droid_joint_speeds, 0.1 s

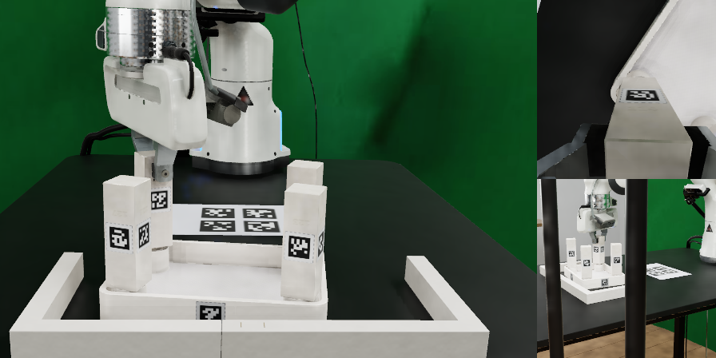R joints 23 20 -36 -136 23 151 79, 482 -135 123, -1 2 -100, 92 38 -1, 32. Camera 1151 -107 276, -96 14 -24, 13 99 3

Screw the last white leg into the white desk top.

[0.39, 0.14, -0.39, 0.04, 0.33, -0.17, 1.81, 0.60]
